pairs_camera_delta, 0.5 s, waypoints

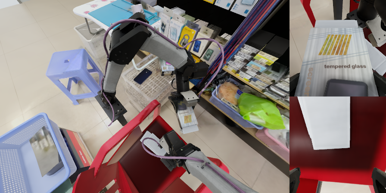R 151 321 583, 1 46 89, 71 -62 32, 89. L 197 60 519, 15 96 25, -98 18 -9, 80. Camera 1044, 0 -47 -88

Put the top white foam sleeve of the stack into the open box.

R: position x=-7 y=+47 z=+70 rotation rx=-1.0 ry=-1.3 rz=-3.0 grip=+1 | L: grip=-4
